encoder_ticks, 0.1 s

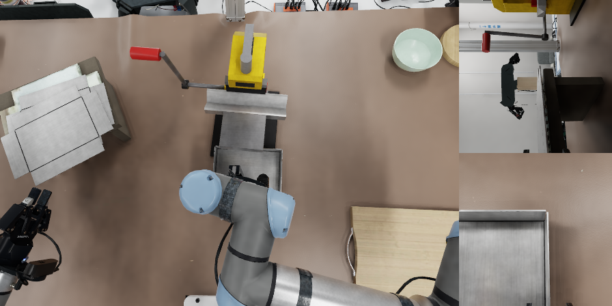R joints 21 -38 85 -105 96 166, 394 -27 45, 9 -22 -97, -99 6 -10, 36. L joints 0 -67 -119 -36 -341 -93, 382 458 163, 95 -32 -3, -3 1 -100, 35. Camera 318 -35 833, 23 5 -97, 0 -100 -5
2290,1612,3009,854,3145,3940,36,2045,1286,692,1639,-1837,994,35

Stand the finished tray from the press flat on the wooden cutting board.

2289,1603,2988,882,3146,3941,36,2045,1286,692,1639,-1837,994,36
